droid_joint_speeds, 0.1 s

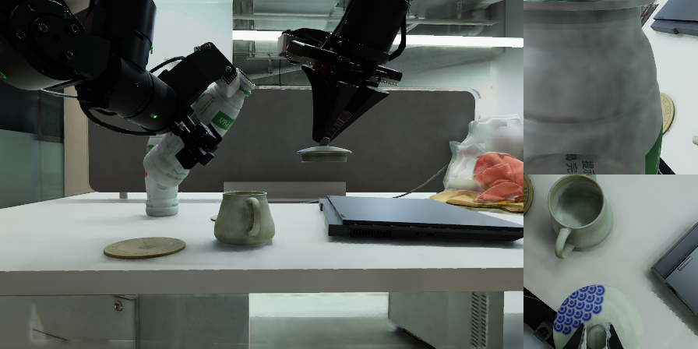R joints 33 91 76 -43 -1 -5, 334 -72 145, 39 31 -86, 63 -78 0, 13. L joints -32 96 45 40 -13 46, 435 98 156, 94 -29 -19, -33 -61 -72, 66. Camera -53 -13 108, 100 4 -3, 4 -100 0

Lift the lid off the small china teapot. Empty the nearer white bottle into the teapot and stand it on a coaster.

[0.00, 0.00, 0.00, 0.00, 0.00, 0.00, 1.00, 0.14, 0.28, 0.36, -0.04, 0.35, -0.92, 0.71]
